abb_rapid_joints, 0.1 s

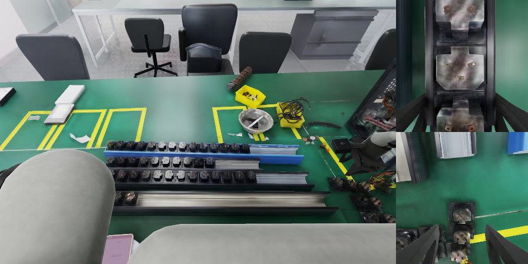R joints -27 77 -42 -87 -1 -5 -57, 432 -437 121, 5 18 -98, 99 -10 3, 49. L joints 5 64 4 -66 -6 -41 -77, 350 479 48, -1 -43 -90, -100 1 1, 62. Torso joints 698. Base. Camera 62 60 670, 70 0 -72, 0 -100 0
T_ROB_R: MoveAbsJ [-27.2,77.4,-41.8,-86.7,-1.0,-5.2,-57.2], vmax, fine, tool0;
T_ROB_R: g_MoveTo 49.2;
T_ROB_L: MoveAbsJ [5.4,64.5,3.7,-66.5,-5.9,-41.2,-77.0], vmax, fine, tool0;
T_ROB_L: g_MoveTo 61.7;
Set_torso [697.7];
Set_base [0.0,0.0,0.0];

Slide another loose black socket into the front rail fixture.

T_ROB_R: MoveAbsJ [-25.5,74.8,-39.3,-81.2,-3.0,-8.6,-57.9], vmax, fine, tool0;
T_ROB_R: g_MoveTo 50.2;
T_ROB_L: MoveAbsJ [5.5,64.7,3.8,-66.8,-5.4,-41.2,-76.9], vmax, fine, tool0;
T_ROB_L: g_MoveTo 21.3;
Set_base [-0.1,-0.2,0.0];
